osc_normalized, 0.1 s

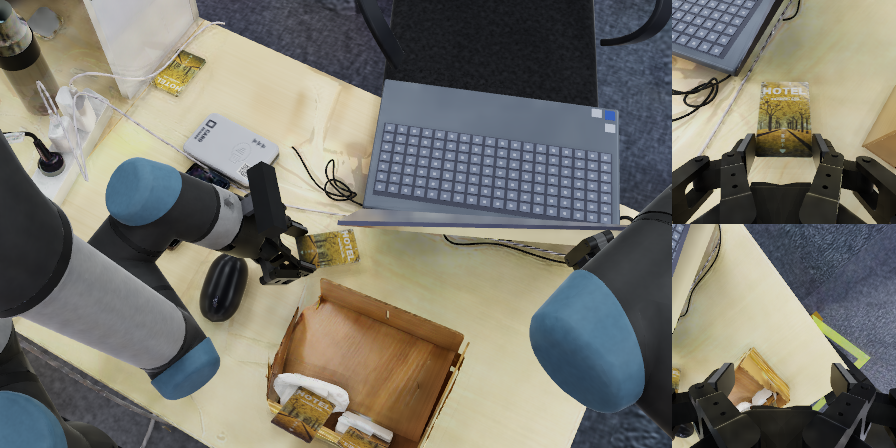R 337 -248 304, 1 1 -100, -66 -75 -2, 85. L 402 121 48, 37 -48 -80, -79 -61 0, 49. Camera 12 -120 984, 42 20 -88, 43 -90 0

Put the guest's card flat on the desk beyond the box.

[0.000, 0.000, 0.000, 0.000, 0.000, 0.000, -1.00, -0.006, -0.011, 0.003, -0.001, -0.005, -0.020, 0.07]
